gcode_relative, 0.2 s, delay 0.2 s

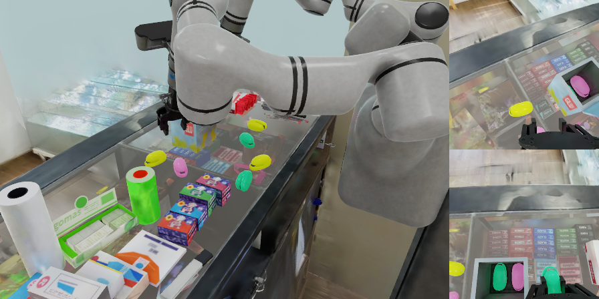R 480 -75 130, 35 0 -94, -1 -100 0, 22. L 452 132 110, 37 -23 -90, -48 -88 3, 41. Camera 9 683 463, 42 -75 -51, -87 -49 0

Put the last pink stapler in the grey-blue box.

T1 G91 G1 X0.0 Y-0.1 Z-0.1 A0.0 B0.0 C0.0 S11.3
T2 G91 G1 X-6.8 Y5.4 Z-11.4 A0.1 B0.0 C-3.8 S42.4
